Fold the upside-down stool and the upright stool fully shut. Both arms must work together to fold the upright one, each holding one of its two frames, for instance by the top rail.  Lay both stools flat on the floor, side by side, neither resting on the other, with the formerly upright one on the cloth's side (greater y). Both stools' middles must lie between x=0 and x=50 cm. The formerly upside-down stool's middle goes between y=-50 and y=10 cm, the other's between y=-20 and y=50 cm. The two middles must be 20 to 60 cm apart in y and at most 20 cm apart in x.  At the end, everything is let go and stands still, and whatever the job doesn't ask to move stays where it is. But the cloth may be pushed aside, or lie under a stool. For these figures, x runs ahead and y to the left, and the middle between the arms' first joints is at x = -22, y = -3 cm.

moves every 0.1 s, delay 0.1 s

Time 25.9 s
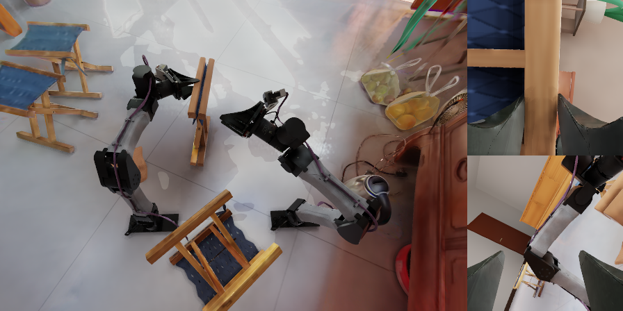C563 R494630347417474549501587549081 L468656410580512559505401513032

R488524486512507489500 L475478519513499511490
R487526489511506489500 L477480516514499511490
R487526488512507489500 L477484516515499513490
R485527485514507488500 L478489516514500515490
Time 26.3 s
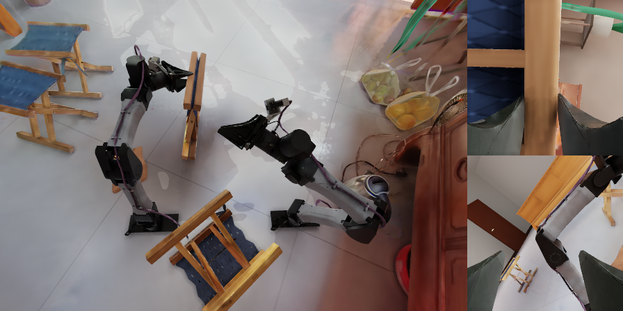C563 R493626334416466543503576565081 L460657420574520564515402513032

R485527488512506488500 L482489512513501514490
R486525487514507489500 L483494512514502515490
R485525483516507489500 L483498512513502517490
R483527487514507489500 L485497509512502515490
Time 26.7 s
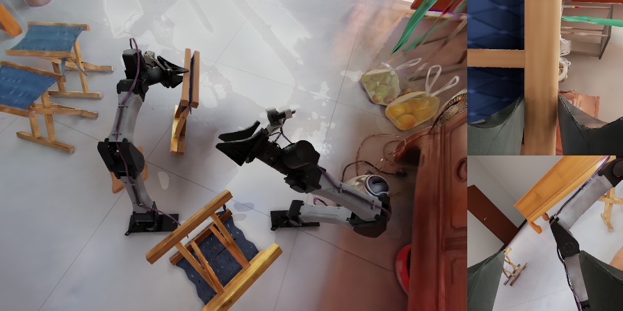C563 R492624324415461537503565576081 L455659425569528566526404513032

R483528486515507488500 L486502509512502516490
R481530482517507487500 L486507509512502517490
R480531484515506487500 L488506506511503516490
R481531482517507487500 L490512505510503517490
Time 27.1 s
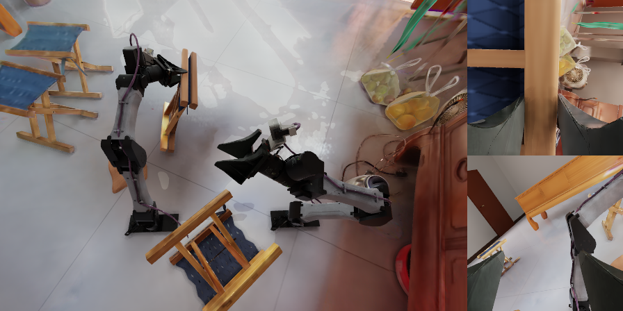C563 R492621312415456529503550586081 L452663429564536568539409512032

R480532478518507486500 L492517503509503518490
R480533481517507487500 L495515501508504516490
R480533480518507487500 L500523500507504517490
R479535474520507486500 L504530499507505519490
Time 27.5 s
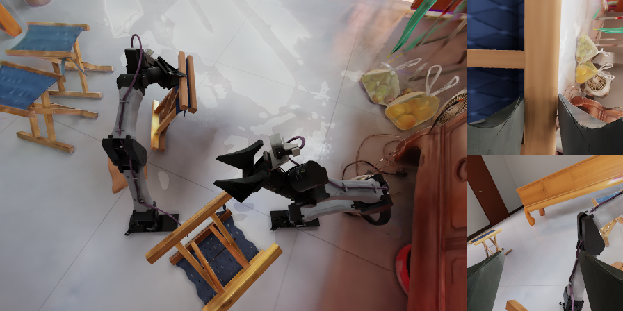C563 R492620301414454521504535594081 L449670430556544570551415512032

R479536476518506486500 L507530497506506517490
R478538475520507486500 L507533494505506518490
R477539471522507486500 L505540492503505519490
R477540471521506486500 L498540493503504519490
